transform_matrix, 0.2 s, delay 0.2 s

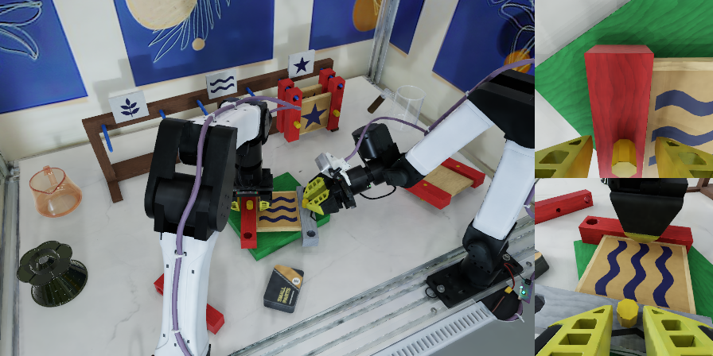R 271 -58 67, 17 91 -37, 98 -18 1, 20. L 317 65 59, 0 -1 -100, -39 -92 1, 42. Camera -200 257 693, 65 -29 -70, -41 -91 0
right matrix: 0.056 0.984 0.169 0.271 0.364 -0.178 0.914 -0.058 0.930 0.011 -0.368 0.067; gripper: 0.020
left matrix: 0.921 -0.390 -0.003 0.317 -0.390 -0.921 -0.009 0.065 0.001 0.009 -1.000 0.059; gripper: 0.042

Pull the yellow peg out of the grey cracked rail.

right gripper: 0.004
left matrix: 0.922 -0.387 -0.003 0.318 -0.387 -0.922 -0.009 0.066 0.001 0.009 -1.000 0.059; gripper: 0.024
